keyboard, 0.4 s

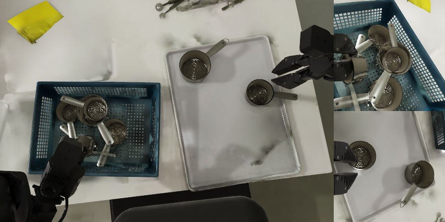R 261 764 240, -45 89 3, 15 4 99, 19. L -274 797 65, -13 84 53, 85 36 -37, 12. Camera 862, -4 98 19, 100 4 0

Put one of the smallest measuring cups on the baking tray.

L> r40 s1 x12
